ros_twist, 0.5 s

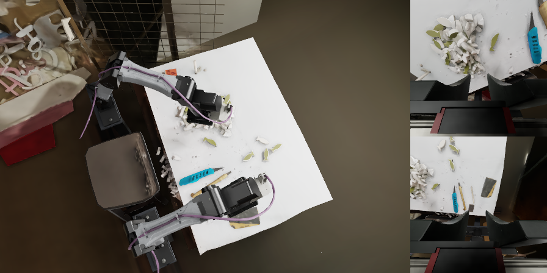R 315 -310 273, 47 2 -88, 2 -100 -1, 43. L 336 47 131, 26 -17 -95, -58 -81 -2, 43. Camera 175 -382 1405, 12 26 -96, 92 -40 0

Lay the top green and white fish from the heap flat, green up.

right_twist: {linear: {x: 0.000, y: 0.000, z: 0.000}, angular: {x: 0.00, y: 0.00, z: 0.00}}
right_gripper: {position: 0.044}
left_twist: {linear: {x: 0.000, y: -0.002, z: -0.001}, angular: {x: 0.00, y: 0.00, z: 0.00}}
left_gripper: {position: 0.043}
